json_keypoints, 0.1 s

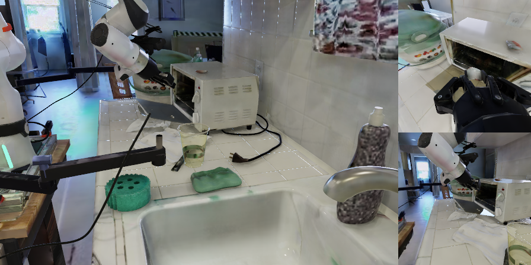R 525 140 156, 64 52 -57, 63 -78 0, 45. Camera 366 -1060 429, 21 91 -36, 97 -22 0
{"arm": {"points": [447.9, 78.0, 224.3, 504.3, 165.2, 156.1, 544.8, 114.9, 155.8]}}

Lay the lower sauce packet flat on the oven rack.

{"arm": {"points": [465.0, 104.4, 194.9, 532.4, 178.5, 127.8, 548.1, 160.4, 127.7]}}
